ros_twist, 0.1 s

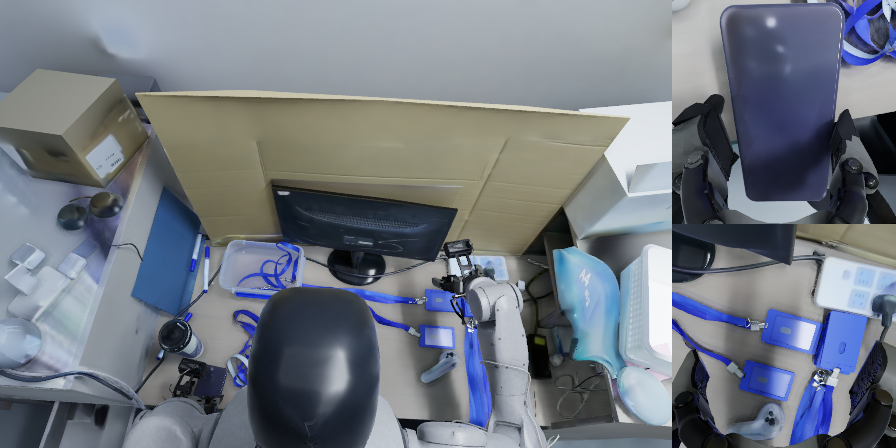R 464 -350 212, 57 15 -81, 26 -96 1, 121. L 120 326 52, 43 -11 -90, -15 -99 5, 79. Camera 2 -38 1338, 47 3 -88, 7 -100 1

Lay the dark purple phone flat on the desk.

right_twist: {linear: {x: 0.000, y: 0.000, z: 0.000}, angular: {x: 0.00, y: 0.00, z: 0.00}}
right_gripper: {position: 0.121}
left_twist: {linear: {x: 0.018, y: -0.018, z: 0.066}, angular: {x: -0.20, y: 0.03, z: -0.40}}
left_gripper: {position: 0.038}
